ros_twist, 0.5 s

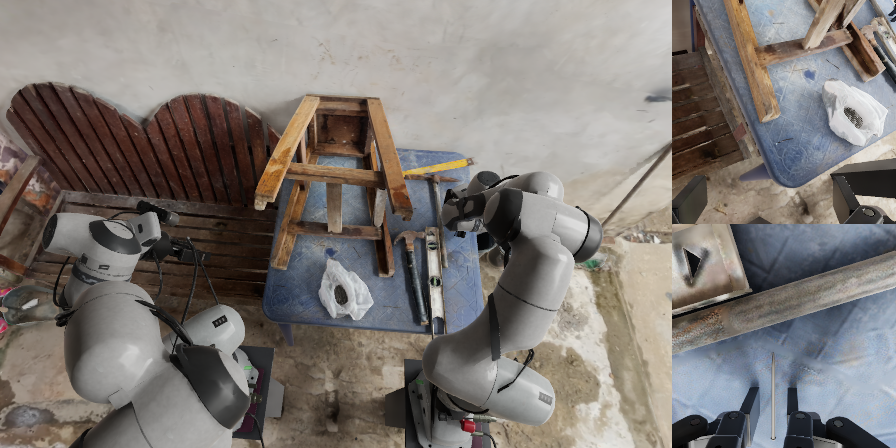R 571 -434 13, -1 -4 -100, 97 -25 0, 23. L 274 380 360, 28 -49 -83, -42 -83 35, 88. Camera -90 3 1292, 45 2 -89, 8 -100 2

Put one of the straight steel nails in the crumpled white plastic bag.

right_twist: {linear: {x: 0.000, y: 0.001, z: 0.000}, angular: {x: 0.00, y: 0.00, z: 0.00}}
right_gripper: {position: 0.024}
left_twist: {linear: {x: 0.000, y: 0.000, z: 0.000}, angular: {x: 0.00, y: 0.00, z: 0.00}}
left_gripper: {position: 0.088}
